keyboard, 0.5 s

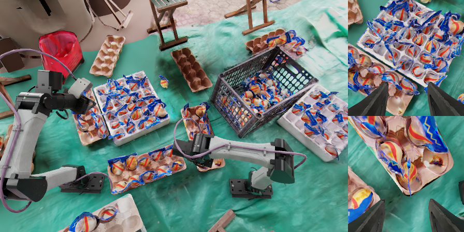R 143 820 229, 19 96 18, 93 -13 -33, 52. L -344 675 425, 31 80 51, 85 0 -52, 46. Camera 966, 2 88 47, 100 -2 0

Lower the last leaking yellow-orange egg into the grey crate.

R> a3 f3 s4 x1
